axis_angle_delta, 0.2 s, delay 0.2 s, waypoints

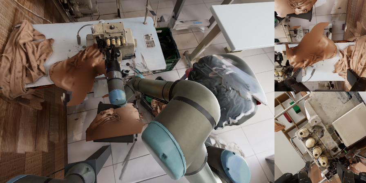R 655 115 185, 99 5 -11, -12 56 -82, 55. L 373 412 436, 49 0 -87, 0 100 0, 88. Camera 229 64 702, 29 -12 -95, -15 -99 8

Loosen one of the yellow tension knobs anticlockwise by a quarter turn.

right position: 3.1 0.8 -0.3; rotation: 0.15 0.15 0.98 0.4; gripper: 2.8
